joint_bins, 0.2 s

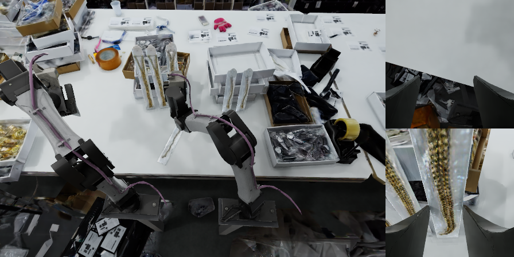R joints 42 119 75 35 31 7, 482 100 153, 97 19 -14, 19 -98 -4, 42. L joints 47 89 103 -76 14 23, 239 446 270, 48 17 -86, 34 -94 1, 70. Camera -153 -22 878, 51 3 -86, 5 -100 0

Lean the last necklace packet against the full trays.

127 134 130 130 127 129 81 128 128 128 128 128 128 204
